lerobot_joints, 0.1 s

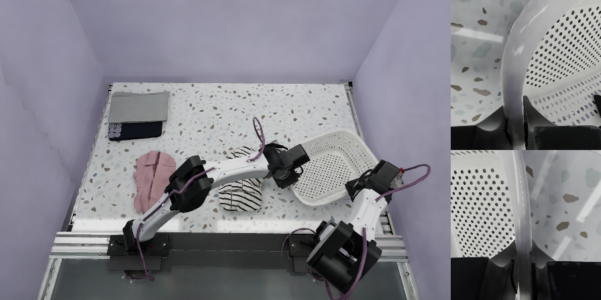R joints -40 55 29 -31 -2 32, 183 -431 73, 42 -34 -84, -88 -36 -30, 10. L joints -67 135 116 -46 -9 -89, 211 -220 72, 30 -34 -89, 34 -84 43, 9. Camera -163 11 970, 49 0 -87, 1 -100 0
{"right_j1.pos": -40.2, "right_j2.pos": 54.8, "right_j3.pos": 28.8, "right_j4.pos": -30.9, "right_j5.pos": -1.7, "right_j6.pos": 32.1, "right_grip.pos": 12, "left_j1.pos": -67.5, "left_j2.pos": 135.1, "left_j3.pos": 116.0, "left_j4.pos": -45.6, "left_j5.pos": -8.6, "left_j6.pos": -89.2, "left_grip.pos": 11}

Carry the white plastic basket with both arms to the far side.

{"right_j1.pos": -39.2, "right_j2.pos": 55.0, "right_j3.pos": 29.5, "right_j4.pos": -31.0, "right_j5.pos": -0.2, "right_j6.pos": 33.5, "right_grip.pos": 0, "left_j1.pos": -67.4, "left_j2.pos": 134.7, "left_j3.pos": 116.1, "left_j4.pos": -45.0, "left_j5.pos": -7.8, "left_j6.pos": -88.5, "left_grip.pos": 0}
